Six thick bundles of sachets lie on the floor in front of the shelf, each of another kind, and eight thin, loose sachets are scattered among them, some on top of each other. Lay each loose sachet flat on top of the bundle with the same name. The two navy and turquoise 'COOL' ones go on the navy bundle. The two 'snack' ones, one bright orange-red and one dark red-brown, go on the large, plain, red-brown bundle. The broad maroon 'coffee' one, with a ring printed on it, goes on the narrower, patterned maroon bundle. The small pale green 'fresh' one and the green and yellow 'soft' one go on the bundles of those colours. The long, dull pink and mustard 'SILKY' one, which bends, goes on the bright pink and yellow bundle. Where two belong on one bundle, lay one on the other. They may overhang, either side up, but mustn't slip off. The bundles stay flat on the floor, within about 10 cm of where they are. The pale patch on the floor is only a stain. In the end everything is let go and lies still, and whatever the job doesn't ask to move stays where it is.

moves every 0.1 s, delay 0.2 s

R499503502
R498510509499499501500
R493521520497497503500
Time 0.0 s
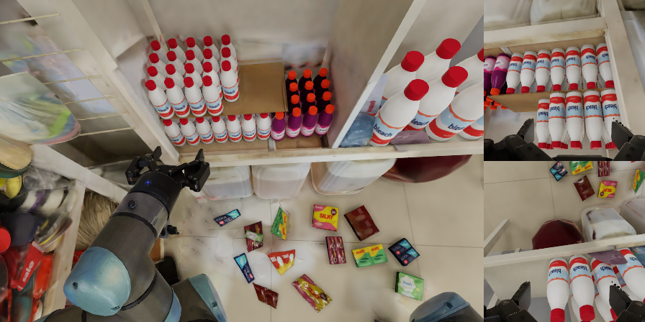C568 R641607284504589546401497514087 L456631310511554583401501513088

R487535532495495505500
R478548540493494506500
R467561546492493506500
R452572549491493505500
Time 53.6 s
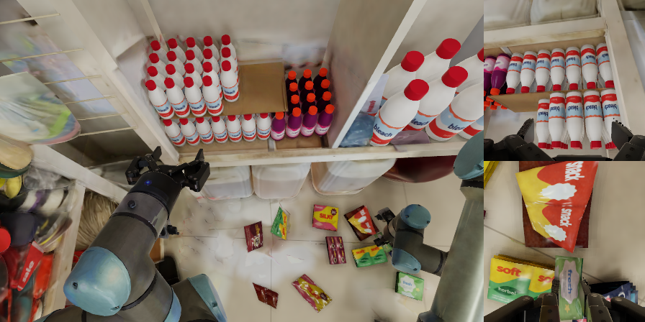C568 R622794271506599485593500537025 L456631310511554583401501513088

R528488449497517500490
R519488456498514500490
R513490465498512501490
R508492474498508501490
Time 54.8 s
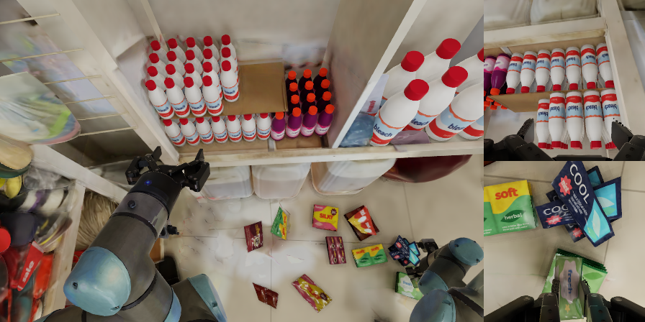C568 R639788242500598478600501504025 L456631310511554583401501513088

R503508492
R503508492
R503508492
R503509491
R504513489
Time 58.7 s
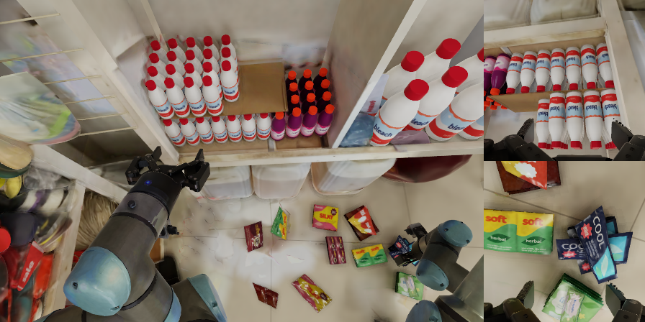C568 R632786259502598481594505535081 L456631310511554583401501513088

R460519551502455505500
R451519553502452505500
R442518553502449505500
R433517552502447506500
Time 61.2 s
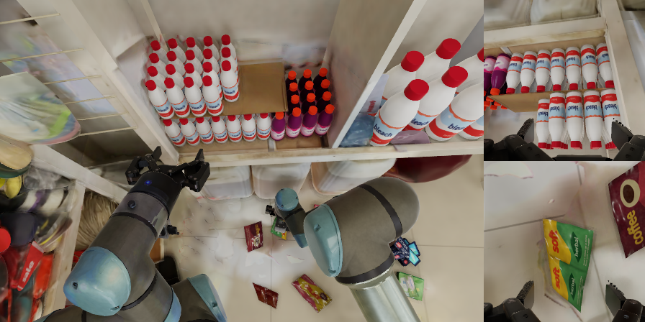C568 R519801302500600499403500525081 L456631310511554583401501513088

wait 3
R499504496
R498508492
R498511489
R498512490
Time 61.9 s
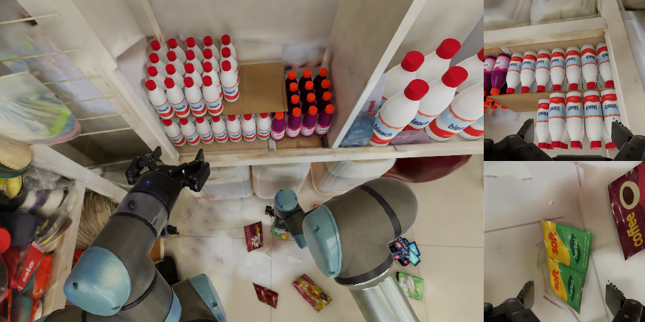C568 R519802301500600499403500524081 L456631310511554583401501513088

R498512491
R498512492
R498511494
R499511494
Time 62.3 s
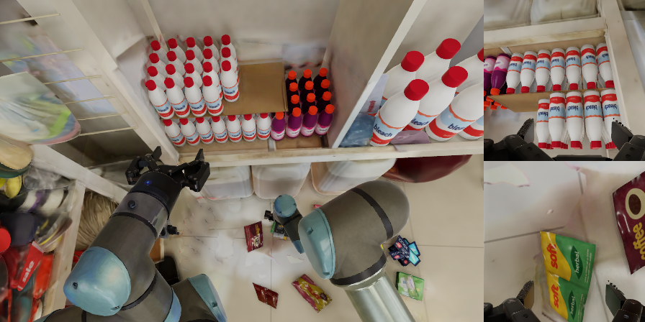C568 R518806297500600499403501524081 L456631310511554583401501513088

R499510497
R500509499
R500507501
R500505500
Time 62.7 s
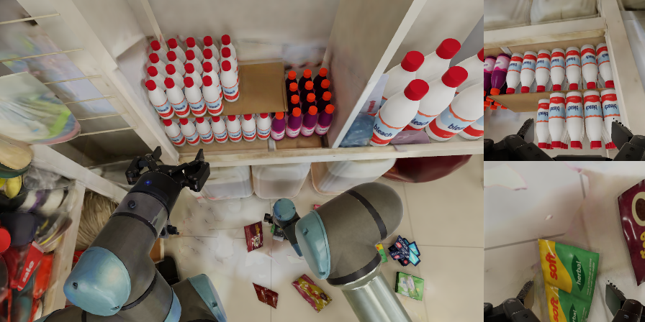C568 R518810295500600499403501524081 L456631310511554583401501513088

R500503501
R500503501
R500502501
R500502500
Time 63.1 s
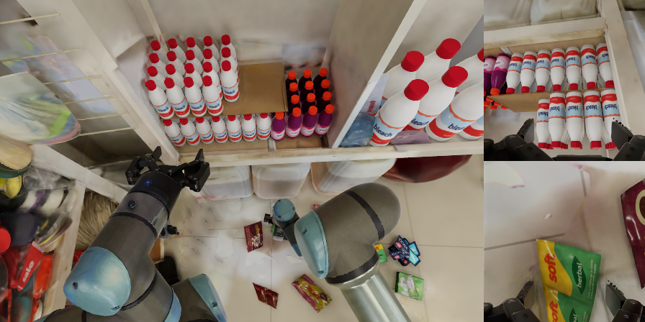C568 R518812295500600499403501524081 L456631310511554583401501513088

R500501501501499500463
R500501501501499500463
R500500501500499500465
R500500500500500500482
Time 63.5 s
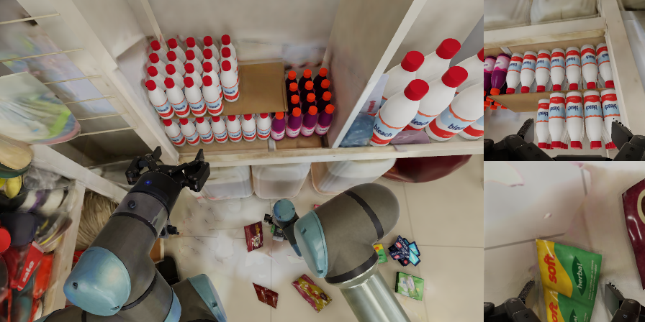C568 R518812296500600500403500524070 L456631310511554583401501513088

R500499500500500500489
R500498500500500501490
R500492500500500500491
R500485501500500500491
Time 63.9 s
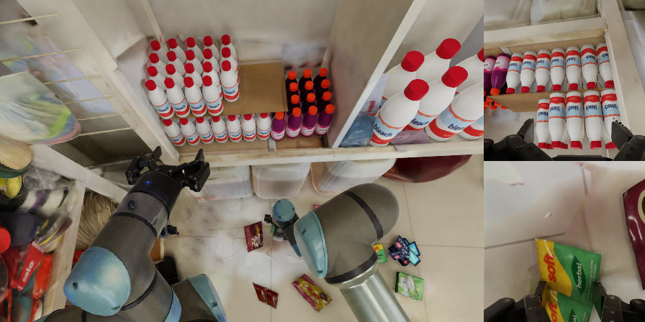C568 R518812295500600500403500524053 L456631310511554583401501513088

R500467503
R499453502
R507442499
R515442496
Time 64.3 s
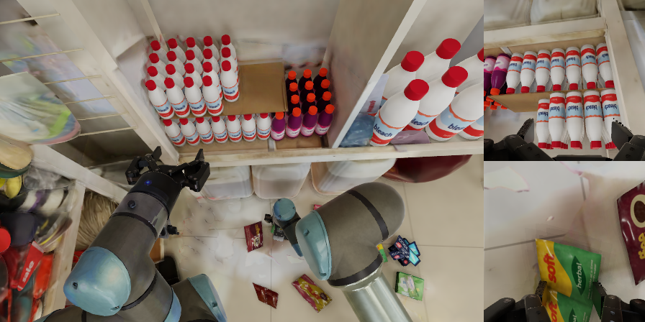C568 R518803295501600499403501524053 L456631310511554583401501513088

R514463497
R507484502
R502500503
R502500502
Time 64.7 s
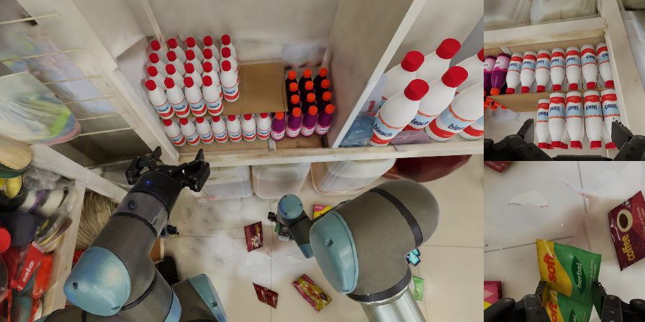C568 R521789293500600500403501523053 L456631310511554583401501513088

R502500502
R502500502
R502500502
R501500501
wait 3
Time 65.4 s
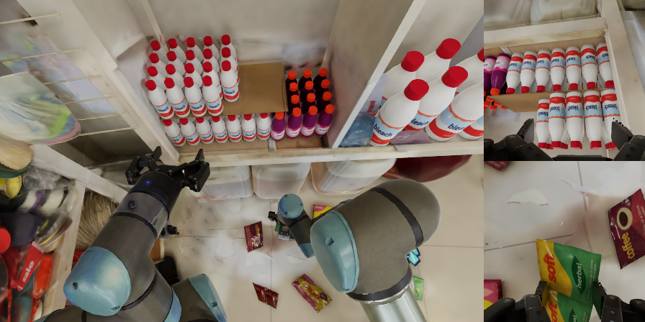C568 R521788294500600500403500524053 L456631310511554583401501513088

R509502501500502500490
R532509503500508500490
R564517503500516500490
R594523498500523500490
R612522488500529500490
R620518474500534500490
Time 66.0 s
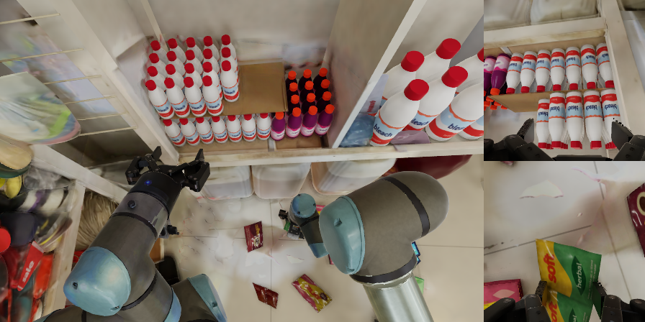C568 R536792295500600500407500536053 L456631310511554583401501513088

R617510460500536500490
R606500449500537500490
R589491444500535500490
R570484445500533500490
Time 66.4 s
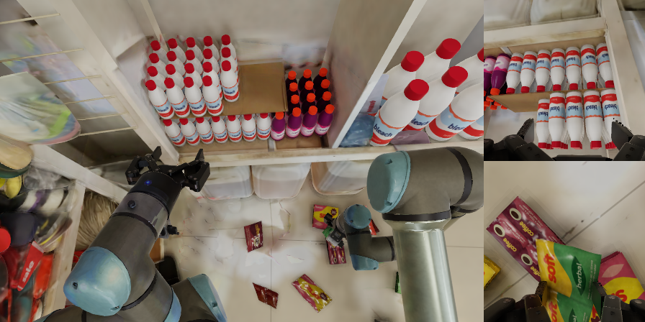C568 R583798282500600500433500575053 L456631310511554583401501513088

R552482452500528500490
R536482463500522500490
R521488477500514501490
R509494490500506501490
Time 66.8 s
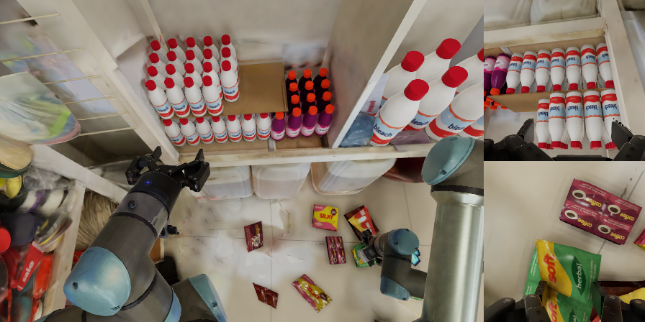C568 R604792264500600500465500594053 L456631310511554583401501513088

R501499498
hold
hold
hold
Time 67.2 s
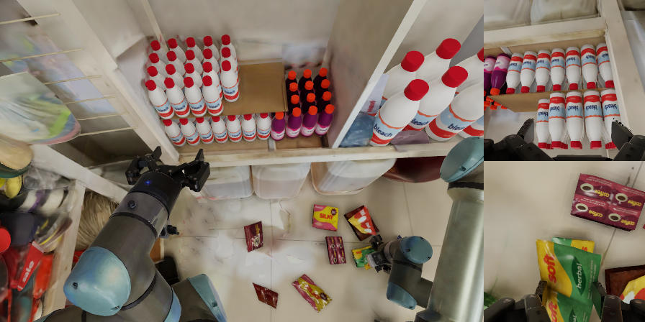C568 R607790261500600500470500596053 L456631310511554583401501513088

R499505500
R499510500
R500515501
R500515501
R500515501
R499514501
R500515501
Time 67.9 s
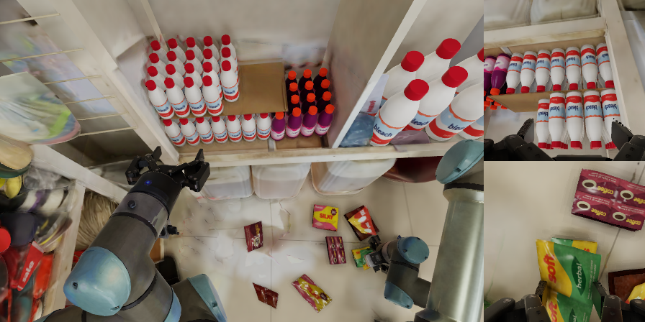C568 R607796261500600500470500596053 L456631310511554583401501513088

R500515501
R499515501
R500514501
R499509501
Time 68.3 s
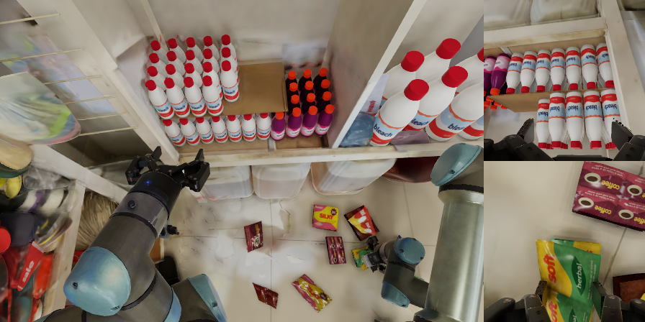C568 R607801261500600500470500596053 L456631310511554583401501513088

R499507500
R500505501
R499505500500500500522
R500503501500500499522
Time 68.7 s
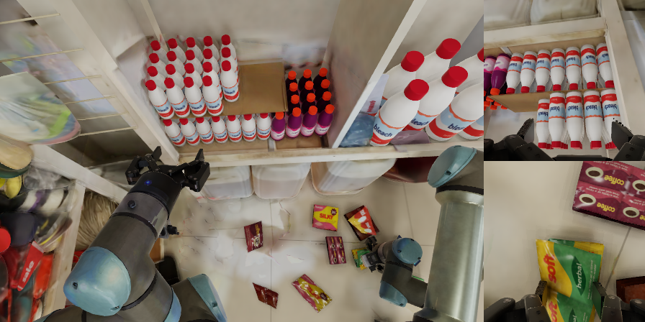C568 R607804261500600500471500596053 L456631310511554583401501513088

R500501501500500500522
R499500501500499500511
R493483498
R488467496
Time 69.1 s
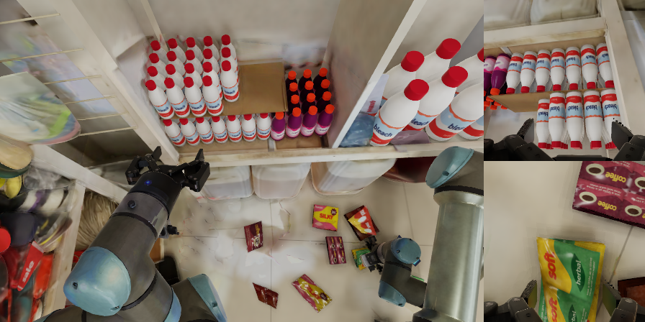C568 R606805261500600500470500595075 L456631310511554583401501513088

R489471497
R495488500
hold
hold
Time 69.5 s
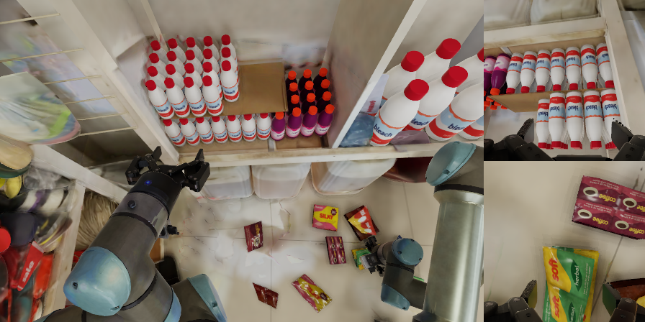C568 R604797260500600500471500596075 L456631310511554583401501513088

hold
R497501502500498500500
R491502504500493500500
R482504507500485500500
R473506510500476500500
R462509511500469500500
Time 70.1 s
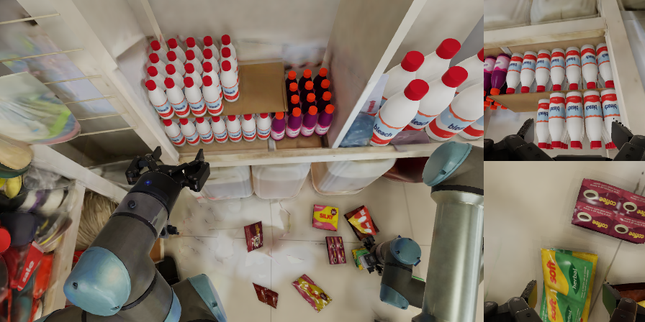C568 R601797261500600500463500593075 L456631310511554583401501513088

R452510512501462500500
R442510510501457500500
R433509507501453500500
R424508502500450500500
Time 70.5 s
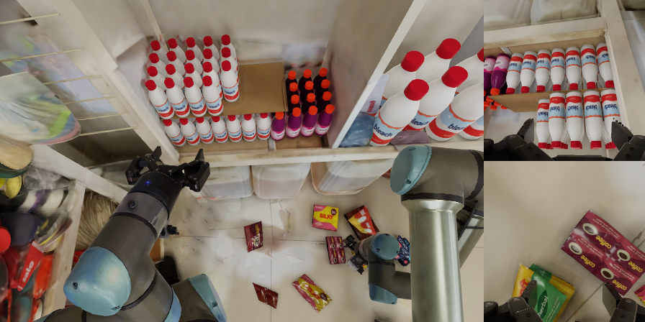C568 R585801265500600500426500568075 L456631310511554583401501513088

R417506495500447500500
R413504487500445500500
R409502478500445500500
R409500469500446500500
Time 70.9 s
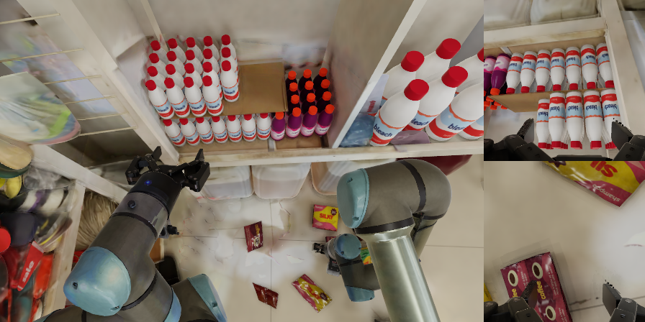C568 R560804264500600499401500517075 L456631310511554583401501513088

R410498460501448500500
R416496452501450500500
R422495447500453500500
R432493446500458500500
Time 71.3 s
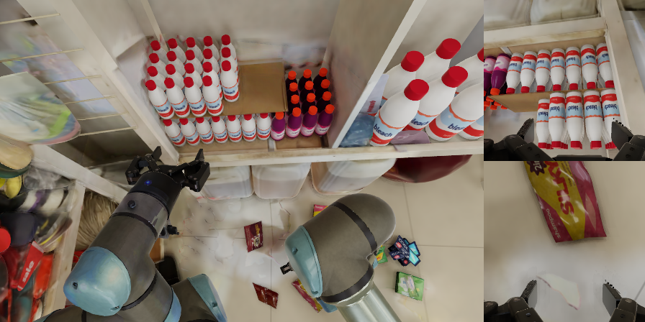C568 R527804252500600500413500451075 L456631310511554583401501513088

R442493448500464500500
R455493454500471501500
R467494464500478500500
R480496477500486500500
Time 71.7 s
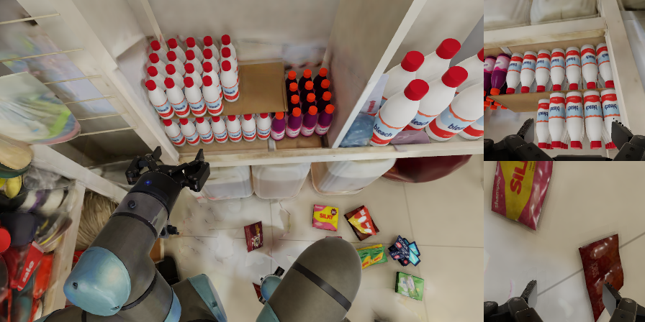C568 R503802233500600500448500415075 L456631310511554583401501513088

R490498490500494500500
R497499498
hold
hold
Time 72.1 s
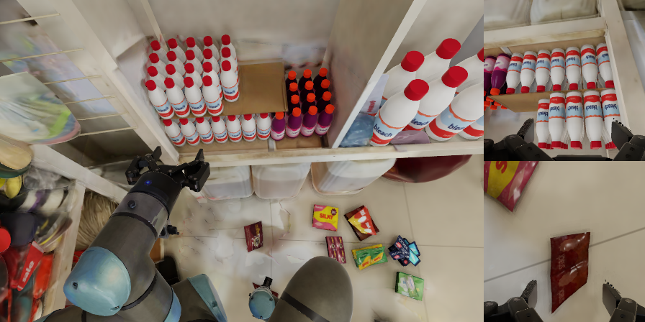C568 R497801226500600500463500407075 L456631310511554583401501513088

hold
R502503499
R505507498
R507511496
R508512496
R507513497
R506513497
